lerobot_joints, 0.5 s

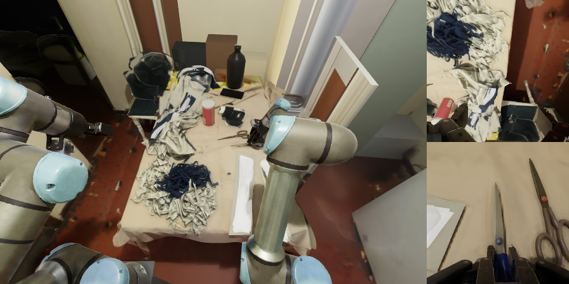R joints 74 -50 85 -115 -67 68, 688 -243 22, -4 42 -90, 100 9 0, 22. L joints 72 -127 111 -104 -82 -14, 377 357 444, 50 -1 -87, 2 100 0, 88. Camera -47 -15 907, 64 -1 -77, -1 -100 0
{"right_j1.pos": 74.3, "right_j2.pos": -50.1, "right_j3.pos": 85.1, "right_j4.pos": -115.5, "right_j5.pos": -67.1, "right_j6.pos": 67.9, "right_grip.pos": 25, "left_j1.pos": 72.4, "left_j2.pos": -126.7, "left_j3.pos": 111.2, "left_j4.pos": -104.1, "left_j5.pos": -82.3, "left_j6.pos": -14.1, "left_grip.pos": 100}

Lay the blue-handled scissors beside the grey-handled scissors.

{"right_j1.pos": 74.3, "right_j2.pos": -49.7, "right_j3.pos": 85.2, "right_j4.pos": -115.9, "right_j5.pos": -67.1, "right_j6.pos": 67.9, "right_grip.pos": 0, "left_j1.pos": 72.4, "left_j2.pos": -126.7, "left_j3.pos": 111.2, "left_j4.pos": -104.1, "left_j5.pos": -82.3, "left_j6.pos": -14.1, "left_grip.pos": 100}
